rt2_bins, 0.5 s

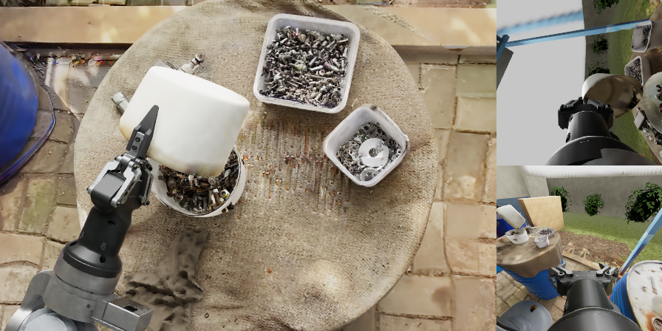R 309 -457 214, 76 31 -57, 39 -92 2, 102. L 494 222 286, 89 -41 18, 16 -6 -98, 3. Camera 299 4 881, 22 17 -96, 3 -98 -17

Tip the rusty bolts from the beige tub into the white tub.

0 128 128 128 128 128 128 0 128 128 128 128 128 128 255
